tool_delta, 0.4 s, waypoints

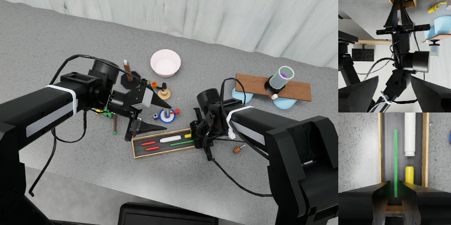R 96 721 178, -25 97 -6, -19 1 98, 12. L -3 529 192, 94 27 -19, 20 2 98, 58. Camera 743, 2 93 36, 100 -2 0

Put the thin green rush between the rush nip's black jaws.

R501502506500499499489 L500500500500500500501
